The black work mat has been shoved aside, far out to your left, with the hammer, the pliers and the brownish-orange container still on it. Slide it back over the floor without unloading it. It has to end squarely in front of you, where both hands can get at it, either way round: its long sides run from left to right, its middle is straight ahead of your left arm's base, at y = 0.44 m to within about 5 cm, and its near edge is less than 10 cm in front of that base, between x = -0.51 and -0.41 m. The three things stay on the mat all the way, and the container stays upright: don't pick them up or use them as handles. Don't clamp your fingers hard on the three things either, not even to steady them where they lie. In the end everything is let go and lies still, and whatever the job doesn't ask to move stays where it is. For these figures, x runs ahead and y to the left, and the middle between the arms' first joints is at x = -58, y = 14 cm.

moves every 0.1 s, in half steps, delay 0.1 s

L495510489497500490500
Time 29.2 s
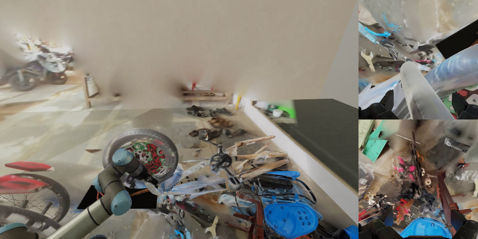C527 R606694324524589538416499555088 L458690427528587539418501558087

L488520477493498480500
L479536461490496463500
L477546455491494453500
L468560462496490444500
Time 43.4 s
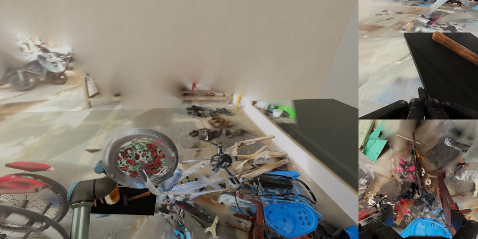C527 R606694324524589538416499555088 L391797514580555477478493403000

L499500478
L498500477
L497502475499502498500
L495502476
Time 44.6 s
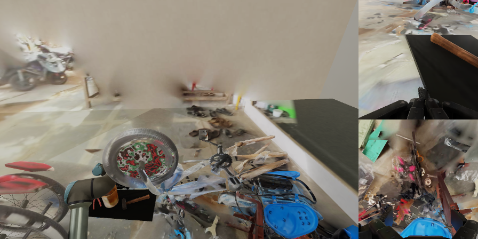C527 R606694324524589538416499555088 L392797506582552476476493403000

L492502454496504498500
L492504469
L494504467497504500500
L494504460
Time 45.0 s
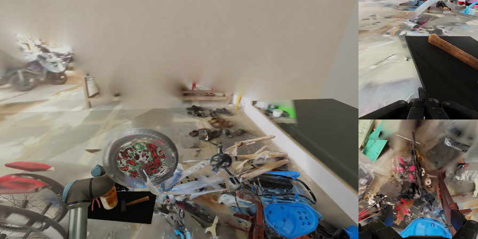C527 R606694324524589538416499555088 L391797501582551475474493404000

L493502456497504500500
L492504461
L491500457499504498500
L492502471
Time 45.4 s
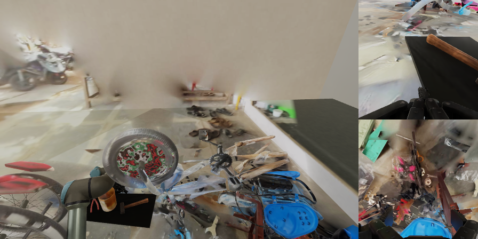C527 R606694324524589538416499555088 L391797496582550473473493404000

L492504454498504497500
L491500460
L492500454
L490500463
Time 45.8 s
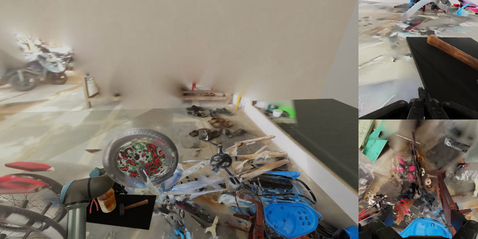C527 R606694324524589538416499555088 L390797494583549473472493404000

L490500458
L492496481500502500500
L491498457
L500500500500500500500
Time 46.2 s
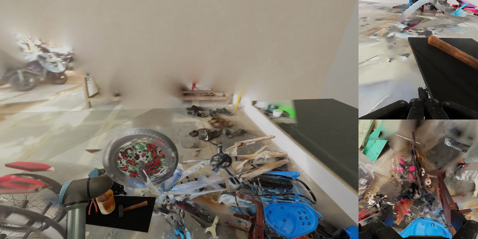C527 R606694324524589538416499555088 L390797492583548472472493404000

L500500500
L506500535
L505502511
L501500509
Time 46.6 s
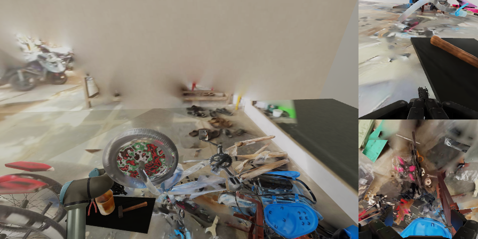C527 R606694324524589538416499555088 L390797493583549472472493404000

hold
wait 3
L504500492499504498500
L506498484499510498500
L506498478499508498500
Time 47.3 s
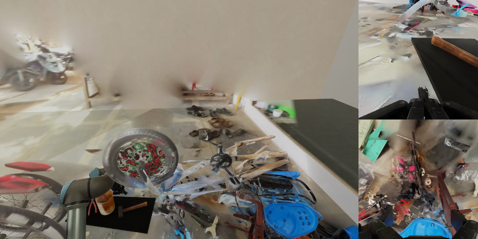C527 R606694324524589538416499555088 L391797492583548471471493405000

L506498478
L505500479499500498500
L503496480
L500496483
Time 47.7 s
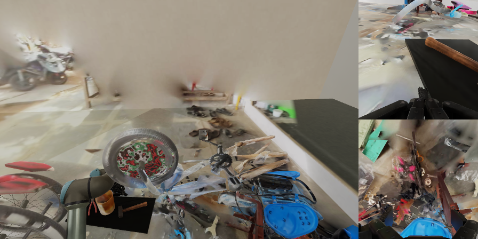C527 R606694324524589538416499555088 L392797489582547468468492406000

L497496482
L494498482499500498500
L493498480
L493500476
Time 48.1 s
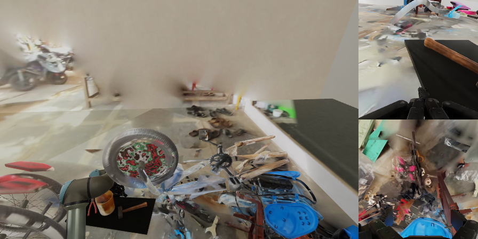C527 R606694324524589538416499555088 L392797486583546469468493405000

L490500473500502500500
L490500473
L490502473
L492502471498504501500
